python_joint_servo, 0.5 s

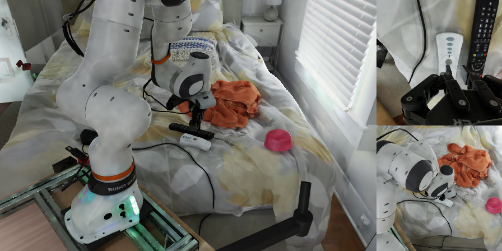R joints 17 25 2 -141 14 171 67, 469 161 93, 7 10 -99, 88 47 10, 25. Camera -284 -615 825, 56 62 -55, 74 -67 0
arm.servo_j([0.293, 0.436, 0.042, -2.453, 0.244, 2.977, 1.164])
arm.gripper.move(0.025)

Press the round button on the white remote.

arm.servo_j([0.289, 0.510, 0.078, -2.474, 0.285, 3.132, 1.168])
arm.gripper.move(0.000)
